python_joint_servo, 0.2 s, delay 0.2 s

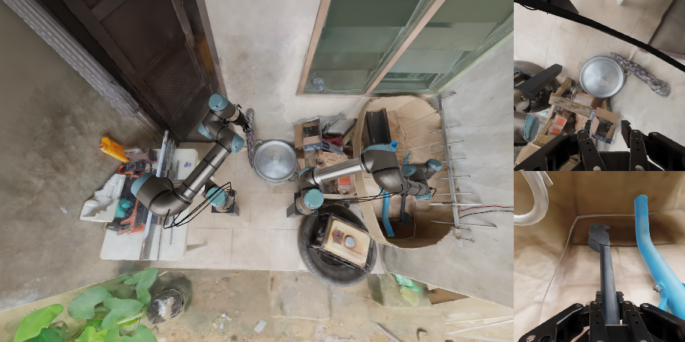R joints 4 -48 81 -121 -114 -85, 81 -1000 38, -41 0 -91, 0 100 0, 25. L joints 52 -112 105 -105 -101 26, 381 108 420, 18 -38 -91, 91 42 0, 50. Camera -204 33 1351, 32 2 -95, 3 -100 -1
right.servo_j([0.075, -0.838, 1.412, -2.107, -1.987, -1.486])
right.gripper.move(0.025)
left.servo_j([0.914, -1.961, 1.830, -1.834, -1.768, 0.448])
left.gripper.move(0.050)

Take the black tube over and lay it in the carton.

right.servo_j([0.074, -0.826, 1.415, -2.121, -1.989, -1.487])
right.gripper.move(0.000)
